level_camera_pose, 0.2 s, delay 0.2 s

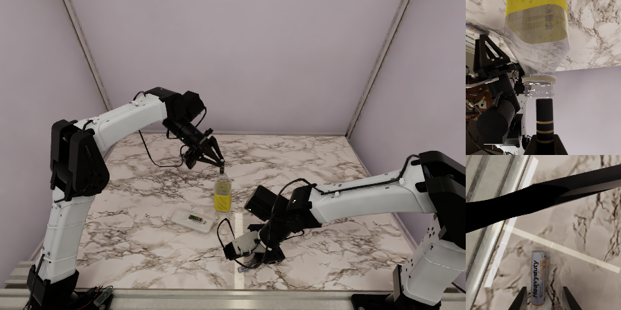R 58 602 269, -43 89 -15, -35 -2 94, 30. L -31 427 472, 75 58 -33, 39 3 92, 14. Camera 636, 1 65 76, 100 -2 0
R515650317457589485465498594030 L492607368575558467539503592014

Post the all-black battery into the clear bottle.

R516655317459590485467500594028 L492608367575558467539502592000
